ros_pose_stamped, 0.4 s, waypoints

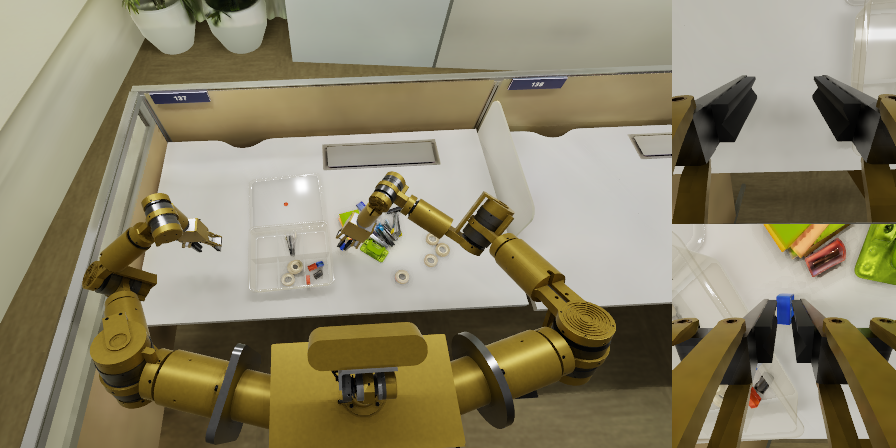R 463 -7 53, 11 25 -96, -43 -86 -27, 12. L 432 443 152, 13 -1 -99, -1 -100 1, 51. Camera -86 43 1266, 46 -2 -89, -5 -100 -1
right_pose: {position: {x: 0.4630, y: -0.0070, z: 0.0527}, orientation: {x: -0.965, y: 0.225, z: -0.025, w: 0.135}}
right_gripper: {position: 0.0125}
left_pose: {position: {x: 0.4321, y: 0.4434, z: 0.1522}, orientation: {x: 0.998, y: -0.005, z: 0.067, w: 0.005}}
left_gripper: {position: 0.0505}

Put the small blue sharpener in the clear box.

right_pose: {position: {x: 0.4661, y: -0.0062, z: 0.0996}, orientation: {x: -0.964, y: 0.226, z: -0.024, w: 0.140}}
right_gripper: {position: 0.0000}
left_pose: {position: {x: 0.4323, y: 0.4434, z: 0.1521}, orientation: {x: 0.998, y: -0.005, z: 0.066, w: 0.006}}
left_gripper: {position: 0.0516}
